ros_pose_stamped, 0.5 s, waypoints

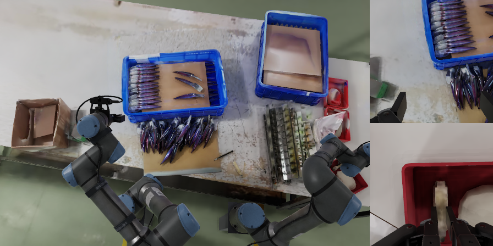R 314 -858 35, 0 0 -100, -87 -49 0, 13. L 375 366 450, 52 3 -86, 2 -100 -2, 88. Camera -122 2 1629, 38 2 -93, 6 -100 0
right_pose: {position: {x: 0.3136, y: -0.8579, z: 0.0353}, orientation: {x: 0.864, y: -0.503, z: -0.001, w: 0.002}}
right_gripper: {position: 0.0130}
left_pose: {position: {x: 0.3752, y: 0.3665, z: 0.4502}, orientation: {x: -0.963, y: -0.005, z: -0.269, w: 0.013}}
left_gripper: {position: 0.0876}

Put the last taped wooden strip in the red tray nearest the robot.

right_pose: {position: {x: 0.3136, y: -0.8579, z: 0.0553}, orientation: {x: 0.864, y: -0.503, z: -0.001, w: 0.001}}
right_gripper: {position: 0.0352}
